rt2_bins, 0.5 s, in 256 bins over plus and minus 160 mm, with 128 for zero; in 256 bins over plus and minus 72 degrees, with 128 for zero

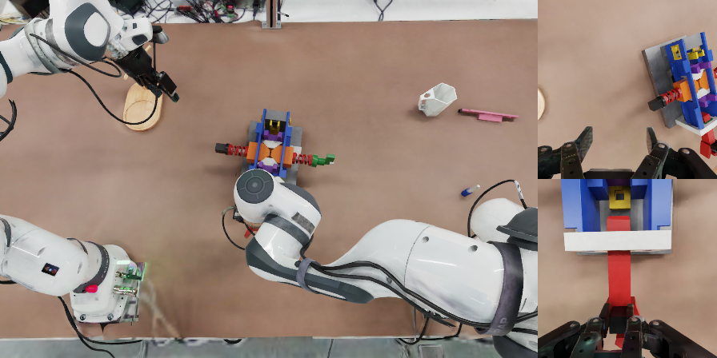R 106 52 137, 1 2 -100, -14 -99 -2, 21. L 444 308 271, -12 -33 -94, -46 -81 35, 67. Camera -86 22 1039, 34 0 -94, -1 -100 0

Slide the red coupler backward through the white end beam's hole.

0 138 127 128 128 128 128 254 128 128 128 128 128 128 54
